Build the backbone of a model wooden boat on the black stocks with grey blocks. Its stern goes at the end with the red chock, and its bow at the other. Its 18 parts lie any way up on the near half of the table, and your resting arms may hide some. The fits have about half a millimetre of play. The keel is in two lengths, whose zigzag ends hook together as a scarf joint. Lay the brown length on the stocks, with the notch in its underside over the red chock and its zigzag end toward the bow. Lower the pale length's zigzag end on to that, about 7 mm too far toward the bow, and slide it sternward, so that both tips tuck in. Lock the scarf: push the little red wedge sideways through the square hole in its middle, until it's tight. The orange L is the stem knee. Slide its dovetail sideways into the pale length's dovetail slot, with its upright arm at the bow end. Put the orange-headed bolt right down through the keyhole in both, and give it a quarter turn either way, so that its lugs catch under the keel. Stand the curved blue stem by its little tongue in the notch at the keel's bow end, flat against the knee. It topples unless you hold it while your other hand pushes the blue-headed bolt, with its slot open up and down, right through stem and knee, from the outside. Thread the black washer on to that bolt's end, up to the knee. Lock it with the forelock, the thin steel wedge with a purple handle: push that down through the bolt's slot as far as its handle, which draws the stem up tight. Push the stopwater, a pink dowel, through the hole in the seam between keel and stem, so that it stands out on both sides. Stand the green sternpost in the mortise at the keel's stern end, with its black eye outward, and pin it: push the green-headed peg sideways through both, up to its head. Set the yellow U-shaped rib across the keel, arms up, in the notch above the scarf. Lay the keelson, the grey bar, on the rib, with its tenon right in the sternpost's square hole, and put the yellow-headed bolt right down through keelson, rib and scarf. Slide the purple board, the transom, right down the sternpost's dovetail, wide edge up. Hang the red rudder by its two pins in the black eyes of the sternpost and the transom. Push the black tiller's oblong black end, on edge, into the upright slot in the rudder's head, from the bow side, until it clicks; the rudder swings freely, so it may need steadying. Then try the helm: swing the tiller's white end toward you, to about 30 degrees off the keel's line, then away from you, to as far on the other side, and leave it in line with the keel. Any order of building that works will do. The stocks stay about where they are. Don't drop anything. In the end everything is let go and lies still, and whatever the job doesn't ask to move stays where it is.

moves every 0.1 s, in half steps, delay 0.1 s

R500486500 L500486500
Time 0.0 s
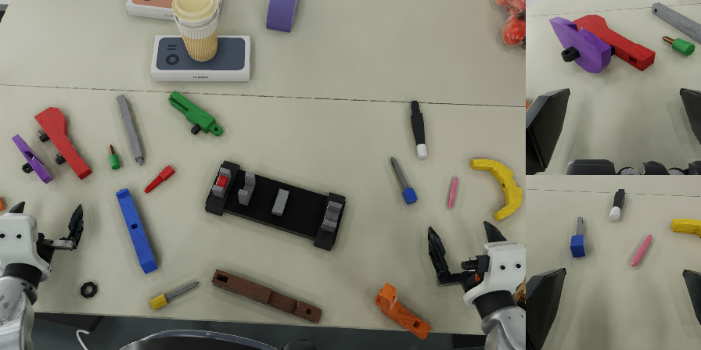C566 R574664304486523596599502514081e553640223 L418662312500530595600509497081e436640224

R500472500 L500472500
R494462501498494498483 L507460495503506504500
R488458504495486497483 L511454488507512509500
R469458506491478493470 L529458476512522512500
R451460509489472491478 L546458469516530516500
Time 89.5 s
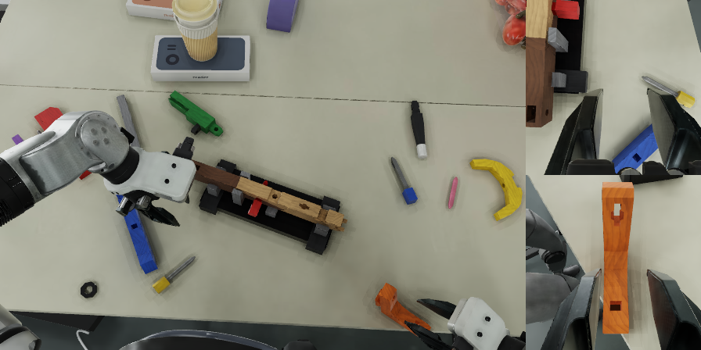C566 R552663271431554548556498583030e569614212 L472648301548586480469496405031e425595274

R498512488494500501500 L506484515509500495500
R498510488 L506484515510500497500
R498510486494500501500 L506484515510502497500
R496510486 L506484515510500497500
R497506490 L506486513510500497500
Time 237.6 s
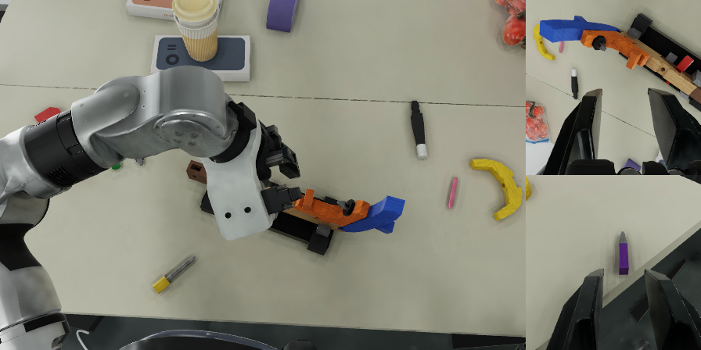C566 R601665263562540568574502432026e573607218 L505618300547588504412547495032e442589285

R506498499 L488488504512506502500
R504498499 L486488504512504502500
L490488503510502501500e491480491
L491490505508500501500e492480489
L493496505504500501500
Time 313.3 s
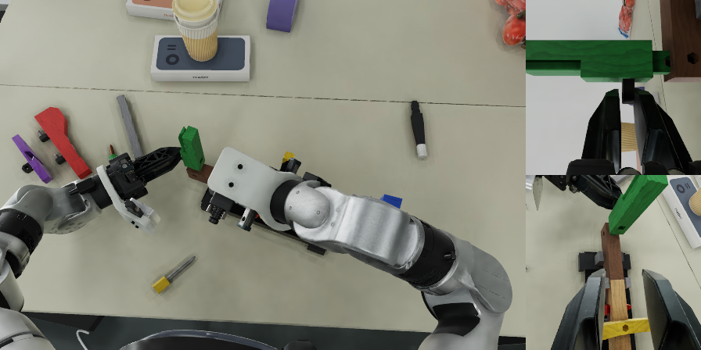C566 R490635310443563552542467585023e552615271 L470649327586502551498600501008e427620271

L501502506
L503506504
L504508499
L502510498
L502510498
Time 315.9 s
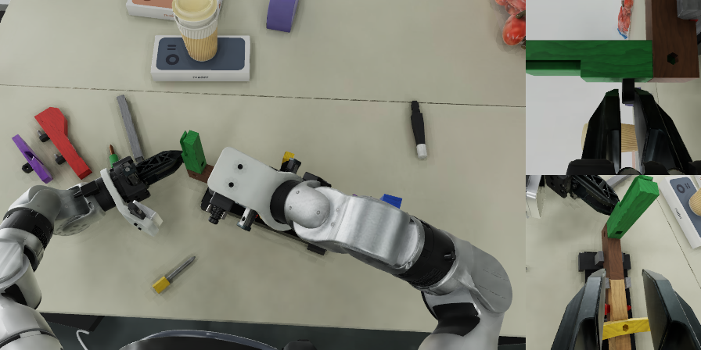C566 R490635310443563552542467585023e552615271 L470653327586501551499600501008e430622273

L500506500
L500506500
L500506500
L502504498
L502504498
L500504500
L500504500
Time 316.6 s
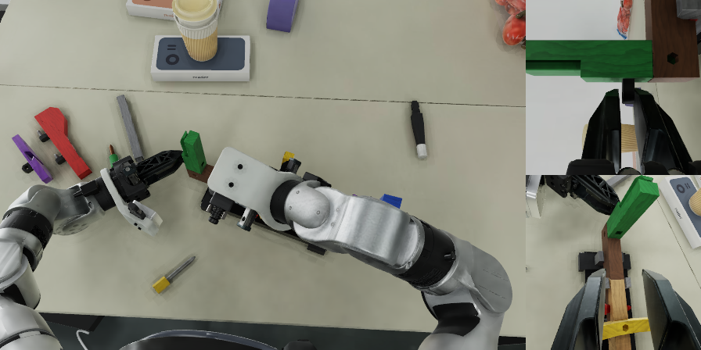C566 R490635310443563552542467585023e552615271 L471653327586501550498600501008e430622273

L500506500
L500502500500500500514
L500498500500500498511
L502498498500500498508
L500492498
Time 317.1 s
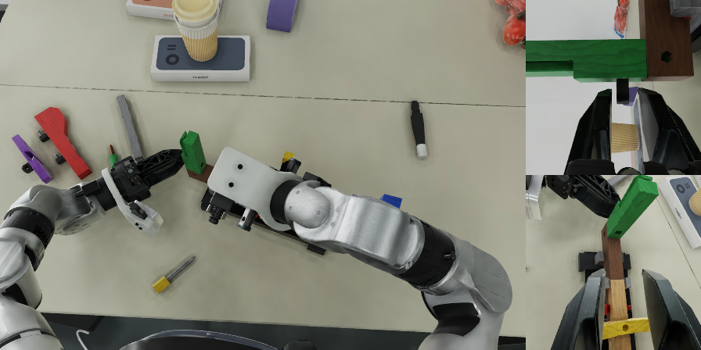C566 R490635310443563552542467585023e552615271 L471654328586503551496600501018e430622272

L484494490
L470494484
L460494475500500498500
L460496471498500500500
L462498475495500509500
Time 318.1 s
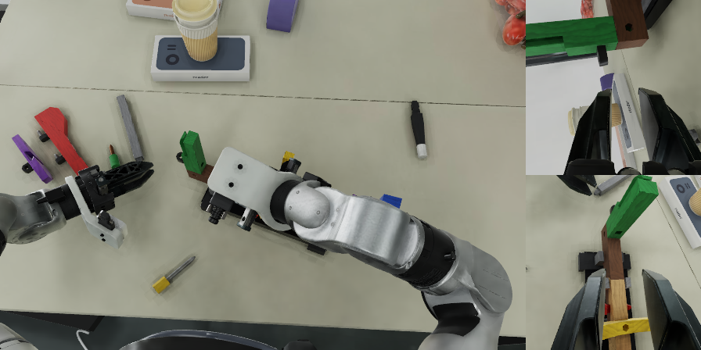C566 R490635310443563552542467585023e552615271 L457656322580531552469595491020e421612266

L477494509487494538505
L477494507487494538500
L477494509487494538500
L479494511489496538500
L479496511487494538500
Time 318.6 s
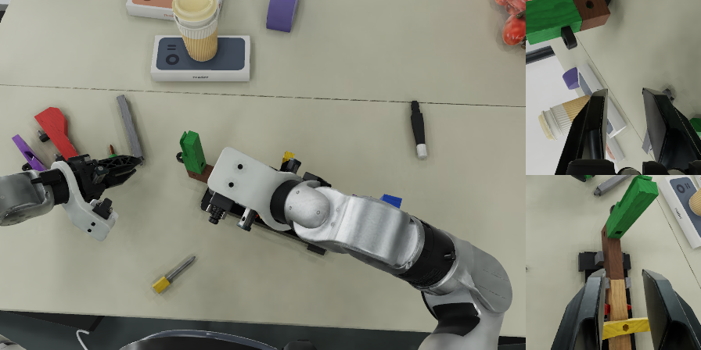C566 R490635310443563552542467585023e552615271 L451657325563560550441578481024e419605265

L477498509487494540500
L477498507487494540505
L477500509487494540505
L477502509485494540500
L477504509485494540500
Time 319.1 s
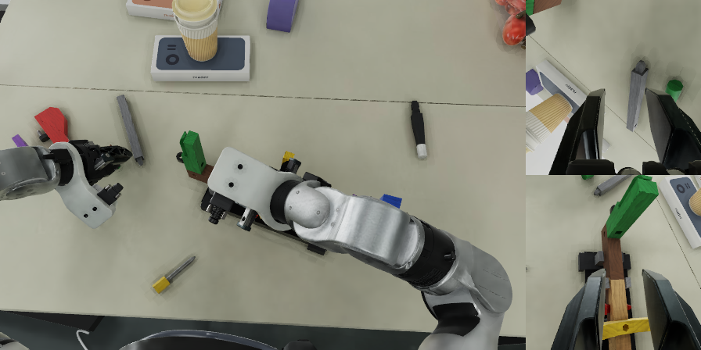C566 R490635310443563552542467585023e552615271 L445657327537581546420552471028e420602267

L479506507485496540500
L475508508485496540500
L475508510485494540500
L475510508487494540500
L482508504492496527500
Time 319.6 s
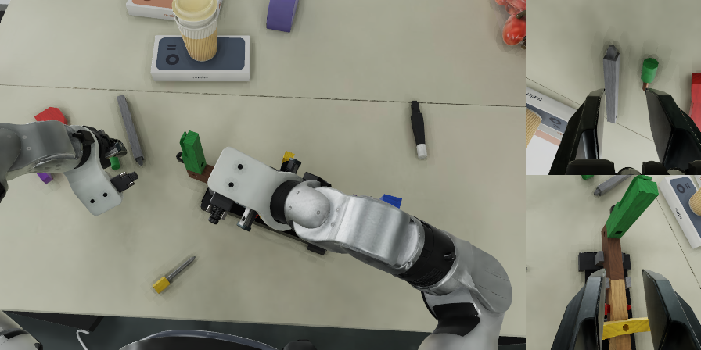C566 R490635310443563552542467585023e552615271 L441659329508593537409522465028e424602273

L485508506495498521500
L487508508495498519500
L491506507496498517500
L491504505498498514500
L493504505498498512500
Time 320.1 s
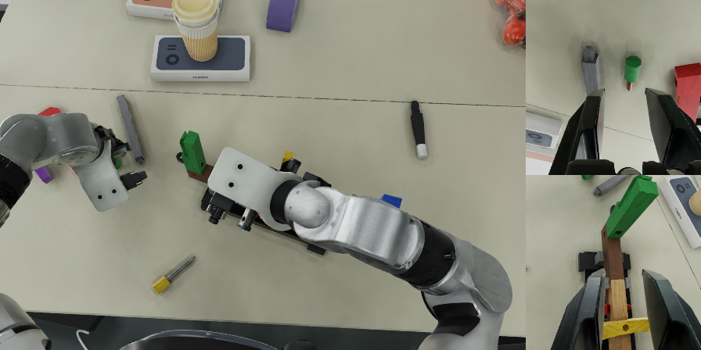C566 R490635310443563552542467585023e552615271 L438662330493594532408506462028e427603276

L499504506499500508500
L499502506499500506500
L497500505501500506500
L499502504
L501500504
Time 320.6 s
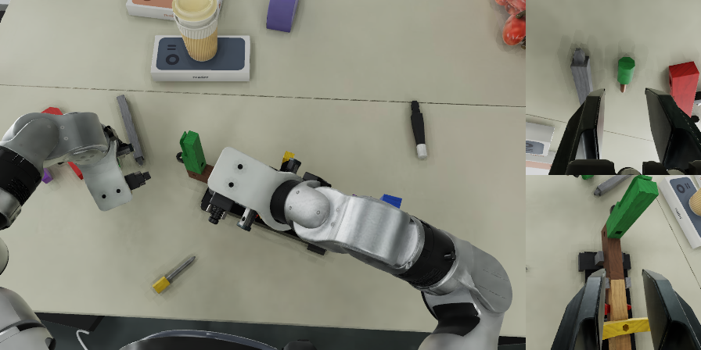C566 R490635310442563552542467585023e552615271 L437663330487594531408500460028e429604278

L503498504
L502498502
L502498502
L502498502
L504498501
L504498501
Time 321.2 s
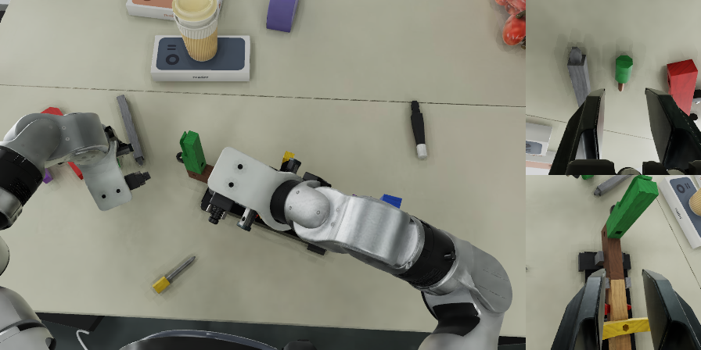C566 R490635310442563552542467585023e552615271 L437663330486594531408499461028e429604278

L502498502
L502498502
hold
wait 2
L499512504
L497524506
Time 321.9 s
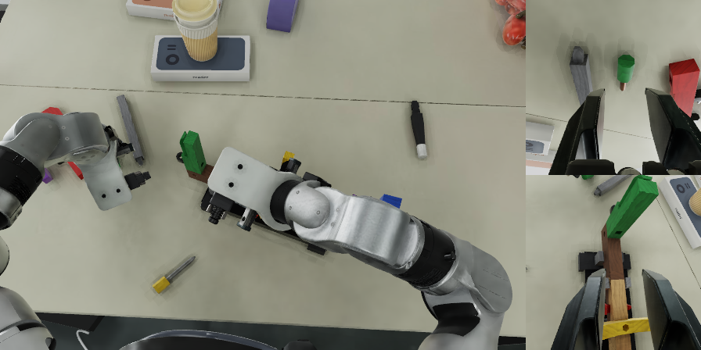C566 R490635310442563552542467585023e552615271 L438663331487594532408500461028e429604278

L497524505
L494524501
L494522501
L496524501
L494522501
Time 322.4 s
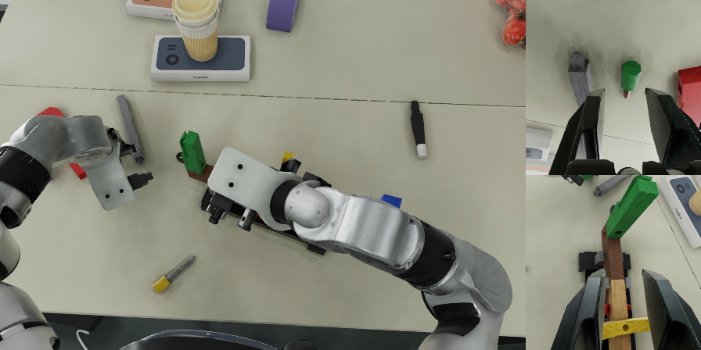C566 R490635310442563552542467585023e552615271 L438667332488594532408501461028e431606279

L494522501
L494522501
L496518499
L496514499
L495512497
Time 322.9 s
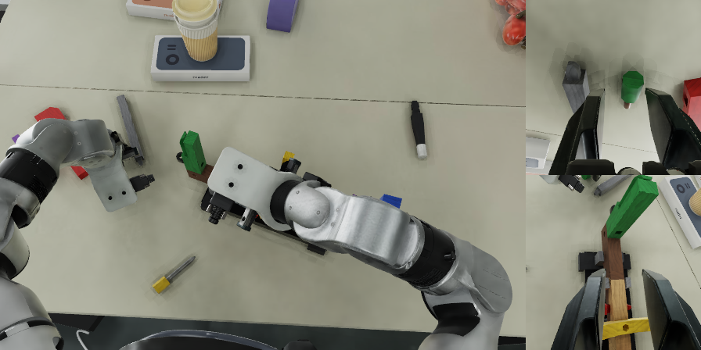C566 R490635310442563552542467585023e552615271 L437670333488594532408501461028e432608280

L495510497
L497508496
L497506496499500504477
L497506496498500502477
L497504496498500502488
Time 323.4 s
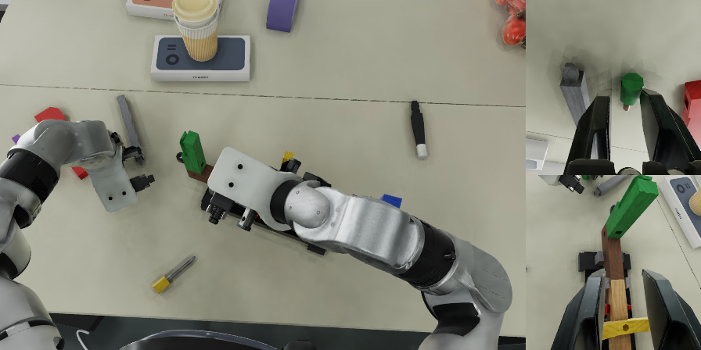C566 R490635310442563552542467585023e552615271 L437670333487594532408501461014e432608280

L497504496496500503493
L497506496496502503493
L499504496498502502493
L499504496
L497504496
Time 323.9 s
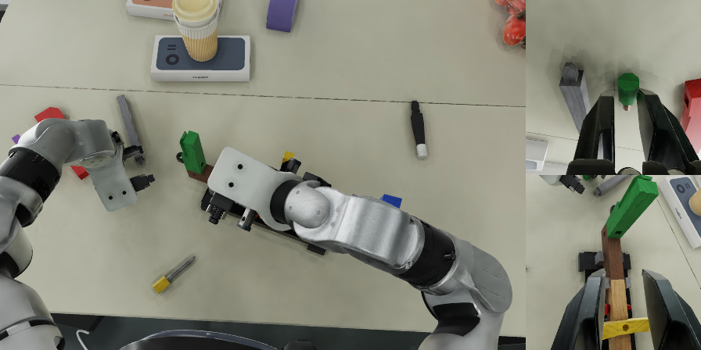C566 R490635310442563552542467585023e552615271 L437671333487594532408500462014e432608280

L497504496
L499504496
L499504496
L500502498
L498502498
L499504496
L500502498
hold
L499504496
L500502498
hold
R500500500502498498500 L499490496
R500502500501494496500 L499476496
R500502500503490492500 L505462493498506500490
R503502504505486489500 L512450496500510498490
R503504506506480485493e516460500 L533450489504522497490
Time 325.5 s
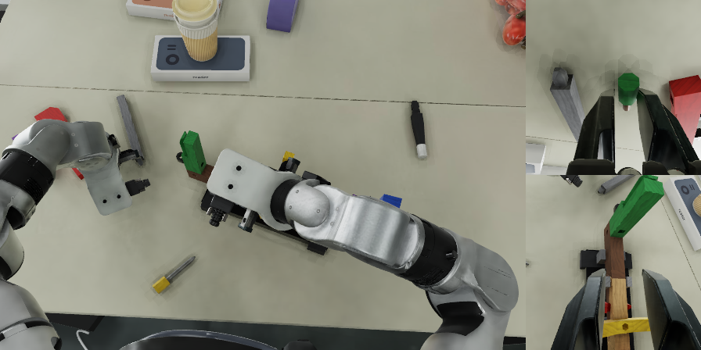C566 R490635309442565549535465587023e553612271 L436668331485594530406496465014e430606278

R505506507507476481493 L547456477503530495490
R505510507507470479492 L566464465505538495490
R505512507507466477495 L573472458507542495490
R505508507506476483500 L555478474507528495490
R505508509508476483500 L557480476512530496490
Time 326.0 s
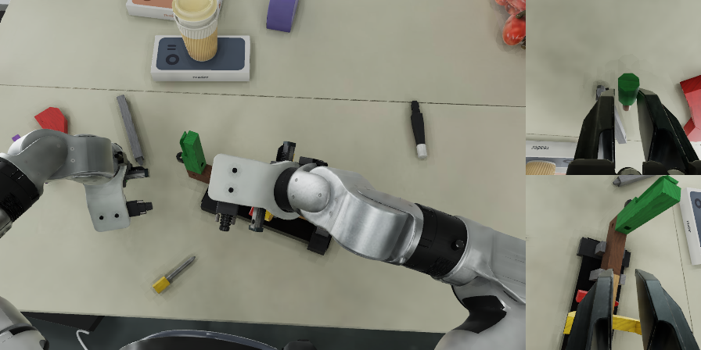C566 R491636311442571540511458590013e555603272 L446663321495595531401498489013e425602274

R505508509507472481500 L559482472514532496490
R505504509508478485500 L548482479512526496490
R508506511508476483495 L554482478516528496490
R510508511509472479495 L559482476518532496490
R510508517513466474500 L569482470520538495490
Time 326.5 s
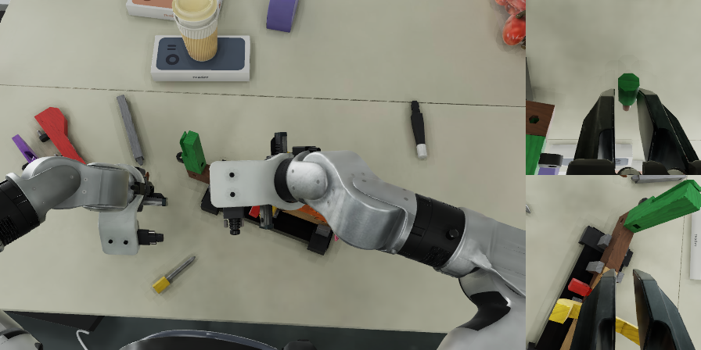C566 R492637311444576532487454588006e555599273 L456663314503593536401499510013e423602272

R510512515512464472500 L569482476522536495490
R510514515510464472493 L557484490520530495490
R508514513511462474493 L551484501518526496490
R508516515511464474500 L536484511516518496490
R508516515513462474500 L526486515514514496490
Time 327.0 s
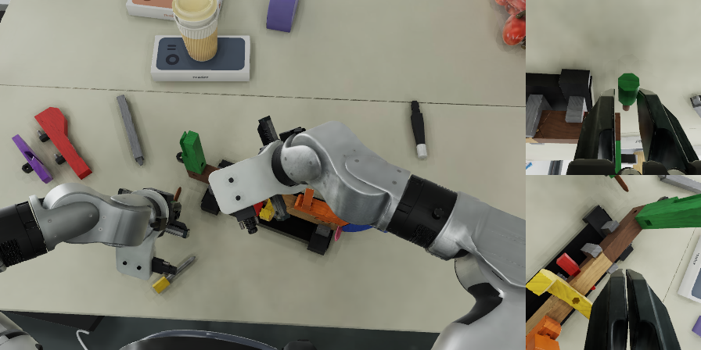C566 R494640313451584522455454577000e551596274 L466663309512590543405498532013e423603271

R508520515512462472500 L519486518512510496490
R508522515512462472500 L519486518507508495490
R506528515510464472500 L512488514505504495490
R506532517511466474500 L510486513505502495490
R506536517509472479500 L510486511506502497490
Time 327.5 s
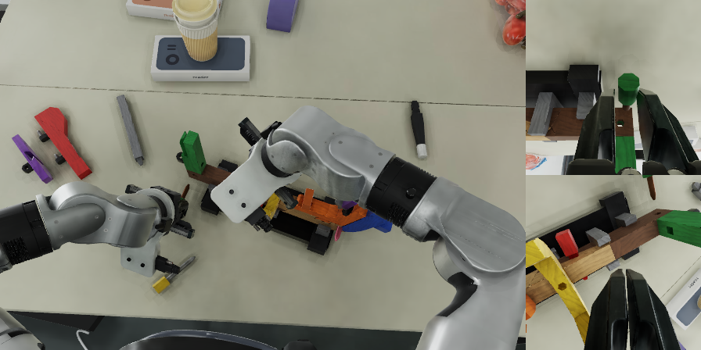C566 R494646315462591516428460556000e546597277 L467663311515588544407498536013e424604272

R506538517509476481500 L509486509506500497490
R504530514508484487500 L509486509506500497490
R503524510505490491500 L508486511506500497490
R503518508503496495500 L505486509
R501516506501496496500 L503490508
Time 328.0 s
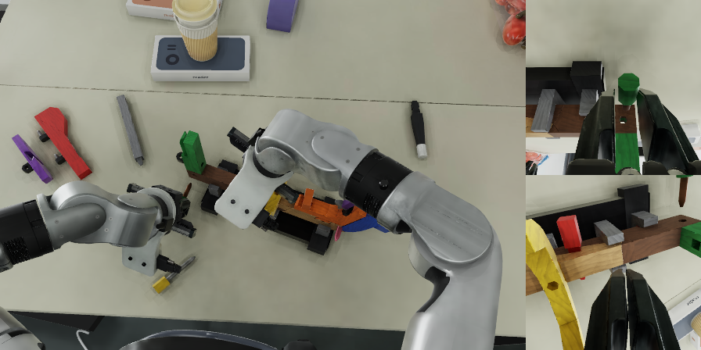C566 R494652317469594515417465544000e541599279 L468662311516588545407498536013e424604272

R501514506501496496500 L503496504
R501514506
R503514506
R503514506
R503512504
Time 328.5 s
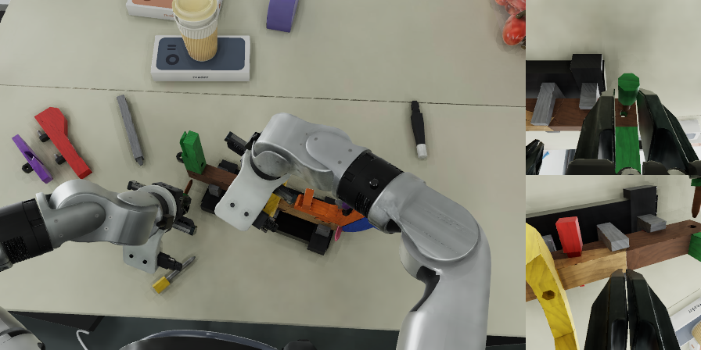C566 R493655318470594515416466542000e540600279 L469661312516587546407498536013e424604272

R503510504
R503510504
R503510504
R503510504
R503508504
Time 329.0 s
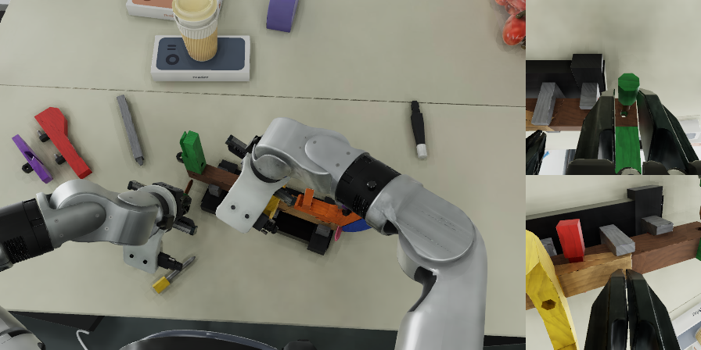C566 R494657318470594515416466542000e539601279 L469661312516587546407498536013e424604272

R501510504
R502512502
R502512502
R502512500
R504512497
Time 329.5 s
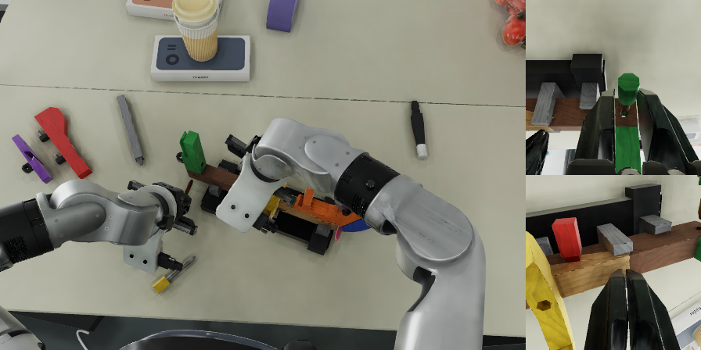C566 R493657318469594516416465541000e539601279 L469661312516587546407498536013e424604272

R504512497
R504512497
R506512499
R506510499
R504510497
R504512497
R504512499
R506510499
R506512499
R504512497
R506512499
R504512497 L500500502
R504512497 L501498504500502500490
R504512497 L503498506
R504512497 L503498506498506500490
R504512497 L505500505
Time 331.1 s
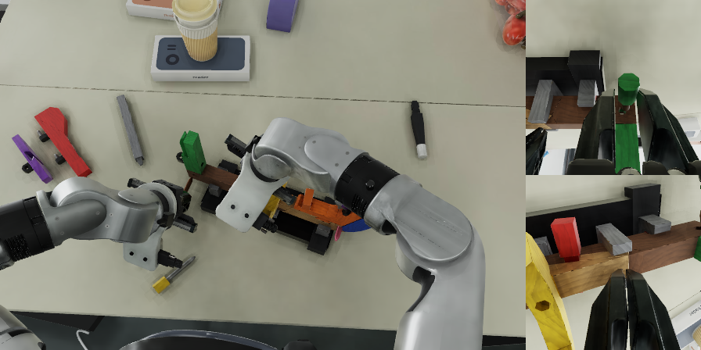C566 R493657318469594516416465541000e539601279 L469661313516587546407497537013e424604273

R504510497 L505502505
R504512497 L505502505
R504512497 L505500505
R504510497 L505500505
R504512497 L505502507
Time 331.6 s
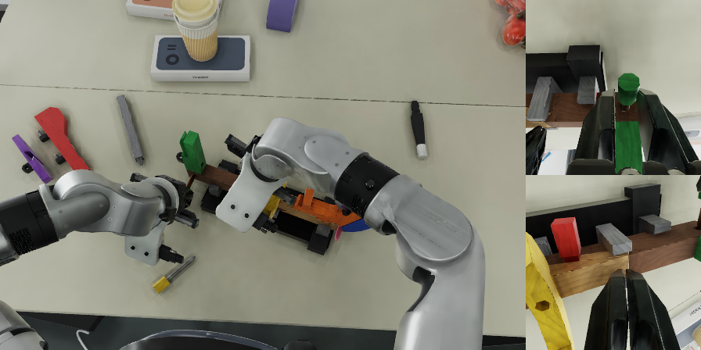C566 R493657318469594516416465541000e539601279 L470661314516587546408497538013e425604274

R504512497 L505502509
R506512499 L503500510
R504512497 L503500506
R504512497
R504512497
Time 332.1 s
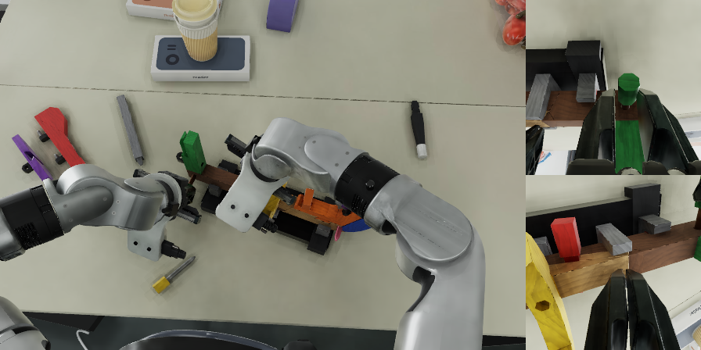C566 R493657318469594516416465541000e539601279 L470661316517588545408498538013e426604275

R504512497
R504510497
R504510497
R504512497
R504512497
R504512497
R504512497
R504512497
R504512497
R504512497
R504512497 L501500504
R504512497 L503500508502498498490
R504512497 L506500513
R504512497 L506500515
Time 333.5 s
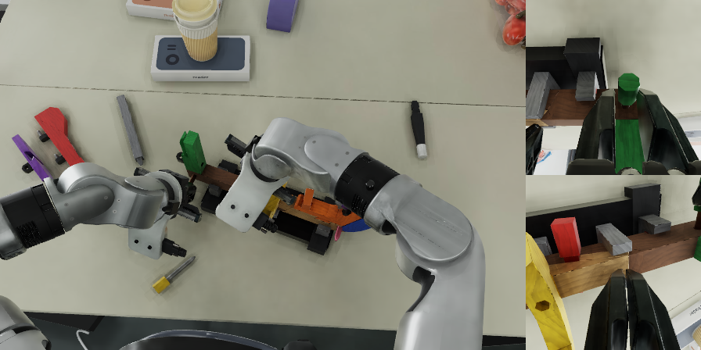C566 R493657318469594516416465541000e539601279 L471661317517587546408498538013e427604275

R504510497 L506500515
R504510497 L504500514
R504512497 L504500514
R504512497 L504500512
R504512497 L504500512
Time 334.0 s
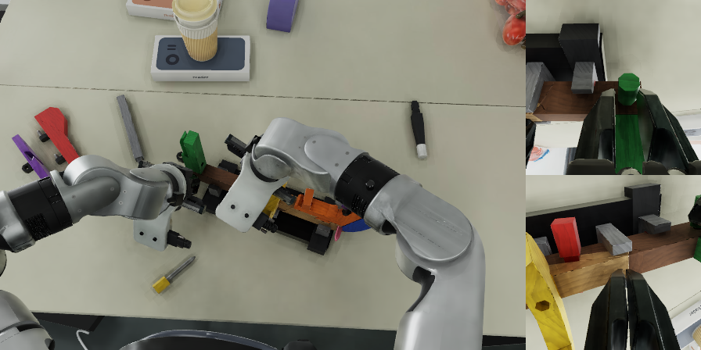C566 R493657318469594516416465541000e539601279 L472661320518587546407499538013e428605277

R504512497 L503500506
R504512497 L501500506
R504512497 L503500504
R504512497 L503500504
R504512497 L503500504
R504510497 L503500504
R504512497 L503500504
R504512497 L503500504
R504510497 L503500504
R504512497 L503500504
R504512497 L503500504
R504512497 L503500504
R504512497 L503500504
R504510497 L501500504500500500514
R504510497 L500500502500500500512
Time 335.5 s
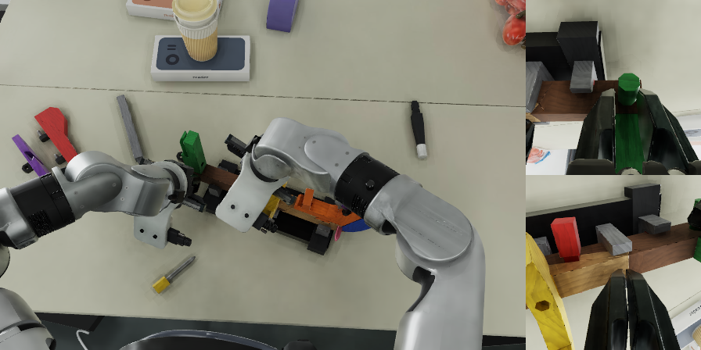C566 R493657318469594516416465541000e539601279 L472661320517587545408498539015e429605277

R504512497 L500500500500500500508
R504512497 L499502496
R504498497500500498500 L496488488
R503484495 L494476483
R505472493 L492462475498498500500
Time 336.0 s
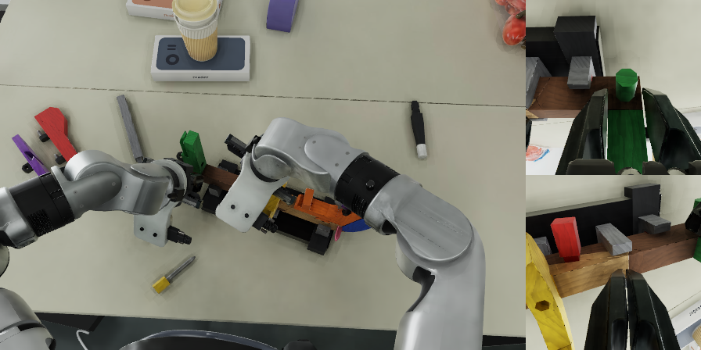C566 R494657318470594515415466541000e540600279 L471659320517587546408498538024e428604277

R506460497 L494456473500496498500
R505448493495502509500 L488450469502486498500
R507442491492504515500 L484444470506478497500
R512434482487504524500 L475448477507466495500
R513430476484504530500 L466458485507460495500
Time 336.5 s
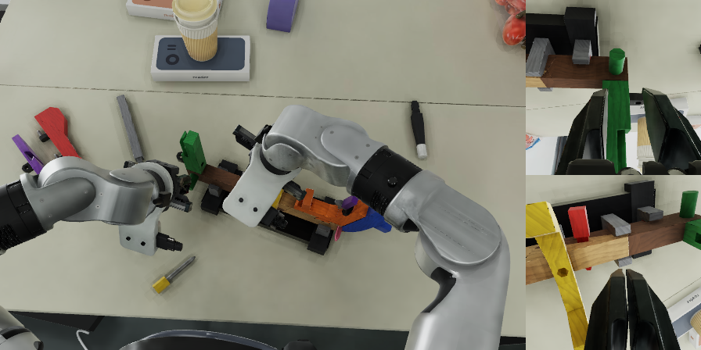C566 R497648316466593513418464545000e545597277 L467648315513585551404498527024e424599272

R516426470481504537500 L454478504507456495505
R516426468477504541500 L450496517506454497505
R515430464477504541500 L446516536506454497500
R515430464479504541500 L444528548504454499500
R509448475486502530500 L455526539502466502500
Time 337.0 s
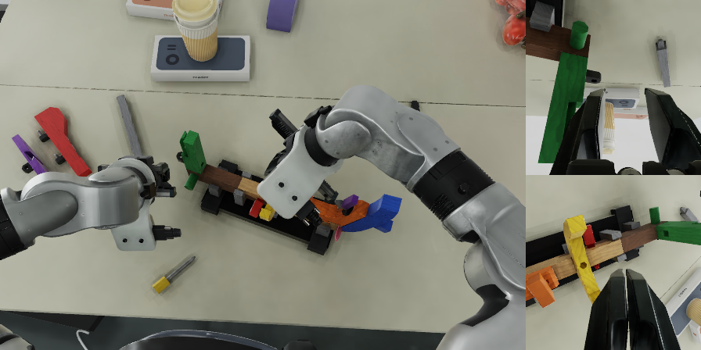C566 R503634310444583503432452555000e555595272 L459648320499582557400502495027e422599270

R509450475486502528500 L455532543503468504500
R509452477486502528500 L457538542501470504500
R513452478487504526500 L459540540501474504500
R509456481489502524500 L462536533501478504500
R508462483491502519500e516508486 L469534526501482504500
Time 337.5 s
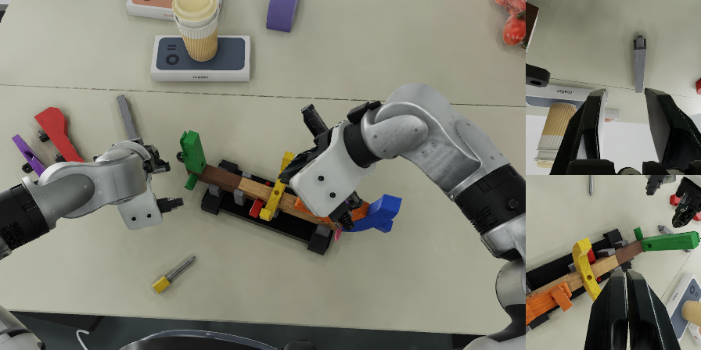C566 R506626305431572497441447561000e560595267 L451654329486581557403500475027e425604273

R508466487493502519500 L479532523500486502500
R505468489494502517500 L478526517498488502500
R503474495497502510500 L483516510498492502500
R501478494497500508500 L489514506498494502500
R505480493497500508500 L493514505500494500500
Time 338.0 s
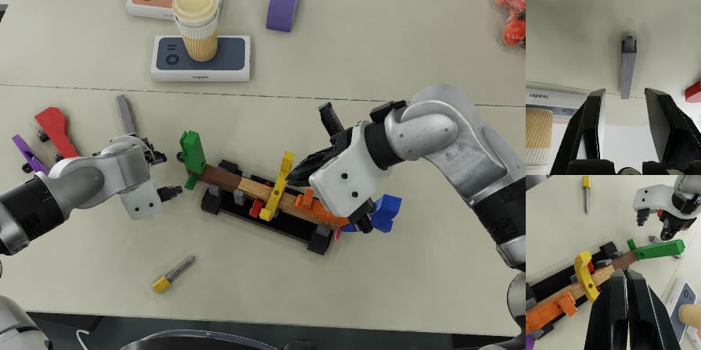C566 R507622303426567494446445564000e563595265 L448659332481581556405500467027e427607275

R505478493495502511500 L493514505
R505478493495502511500 L491514505500496500500
R503480494495502511500 L491514505498496502500
R505480493497502508500 L493516505498494502500
R503484495497502506500 L494512503
